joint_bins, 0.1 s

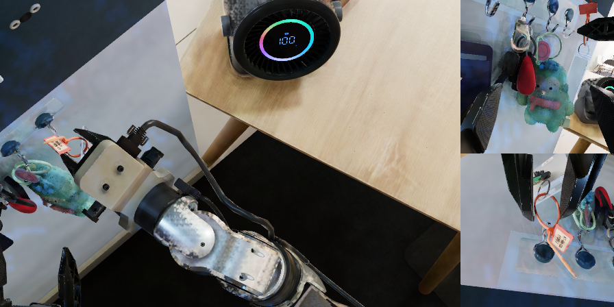R joints -68 -7 -12 -10 14 80 -12, 447 -108 287, 97 8 -22, -8 100 -2, 23. L joints -46 9 7 21 -26 14 -44, 421 15 218, 62 -73 29, -79 -57 24, 80. Camera 243 -118 974, 11 -13 -99, -75 -66 0

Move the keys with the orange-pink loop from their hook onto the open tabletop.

128 128 128 128 128 128 128 0 128 128 128 128 128 128 128 255
